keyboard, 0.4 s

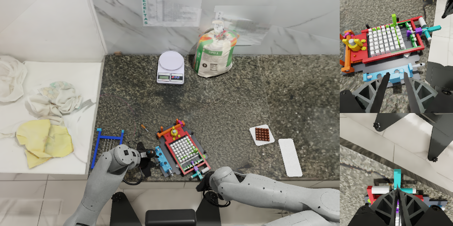R 179 1161 281, -16 95 29, -87 1 -50, 2. L -34 1109 358, 56 79 25, 30 9 -95, 27. Camera 1236, 2 88 47, 100 -2 0

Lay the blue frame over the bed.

R> x1 L> a41 r1 w24 k2 e3 j6
